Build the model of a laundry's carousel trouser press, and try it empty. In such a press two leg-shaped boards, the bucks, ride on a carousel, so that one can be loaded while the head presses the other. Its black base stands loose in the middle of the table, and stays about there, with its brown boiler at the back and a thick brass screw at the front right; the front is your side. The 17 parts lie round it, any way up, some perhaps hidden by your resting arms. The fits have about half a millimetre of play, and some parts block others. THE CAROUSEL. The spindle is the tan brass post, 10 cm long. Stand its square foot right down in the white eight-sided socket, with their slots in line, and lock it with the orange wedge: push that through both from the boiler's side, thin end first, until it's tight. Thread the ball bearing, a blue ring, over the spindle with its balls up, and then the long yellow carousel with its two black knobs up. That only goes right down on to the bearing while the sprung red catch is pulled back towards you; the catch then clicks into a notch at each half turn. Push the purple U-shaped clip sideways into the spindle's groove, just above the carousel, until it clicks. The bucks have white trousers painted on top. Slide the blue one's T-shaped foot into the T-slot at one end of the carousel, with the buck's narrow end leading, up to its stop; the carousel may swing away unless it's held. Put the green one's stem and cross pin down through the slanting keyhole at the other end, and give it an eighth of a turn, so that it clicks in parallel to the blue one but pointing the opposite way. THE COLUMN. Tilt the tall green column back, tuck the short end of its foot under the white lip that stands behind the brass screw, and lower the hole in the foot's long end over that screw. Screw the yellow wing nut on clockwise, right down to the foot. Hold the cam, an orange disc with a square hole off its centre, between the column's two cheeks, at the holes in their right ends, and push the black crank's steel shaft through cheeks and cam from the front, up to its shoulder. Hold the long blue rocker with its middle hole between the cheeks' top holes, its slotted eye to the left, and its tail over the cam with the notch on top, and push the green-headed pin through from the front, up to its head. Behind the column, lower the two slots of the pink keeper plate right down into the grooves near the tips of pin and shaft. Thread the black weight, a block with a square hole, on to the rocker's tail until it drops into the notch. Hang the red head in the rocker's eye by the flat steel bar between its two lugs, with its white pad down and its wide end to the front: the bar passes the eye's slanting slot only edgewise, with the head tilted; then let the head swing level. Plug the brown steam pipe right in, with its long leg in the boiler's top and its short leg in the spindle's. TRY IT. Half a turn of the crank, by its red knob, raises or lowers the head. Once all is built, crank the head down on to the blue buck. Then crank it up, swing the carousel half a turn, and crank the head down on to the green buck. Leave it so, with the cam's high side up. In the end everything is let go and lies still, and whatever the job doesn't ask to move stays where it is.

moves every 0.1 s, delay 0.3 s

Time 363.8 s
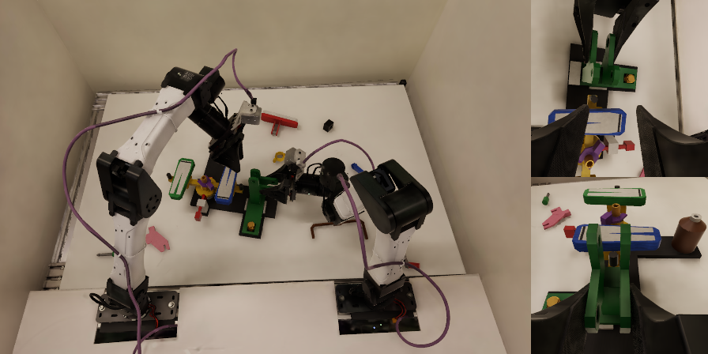C560 R491706364402501518518498598035 L480684365569566470492466406049

R498493501
R498492502
R505489502
R512487501
R513473500
R513462498
R508461494
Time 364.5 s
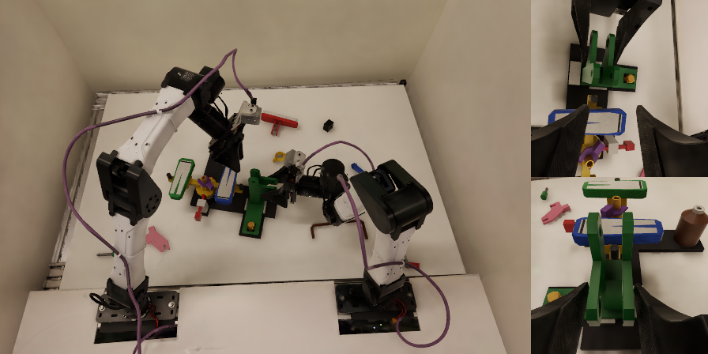C560 R493707364402503519519499598046 L480684365569566470492466406049

R506466494498498500500
R504480497495498499500
R502489500494498499500
R501494502495499499500
R501495502496499500500
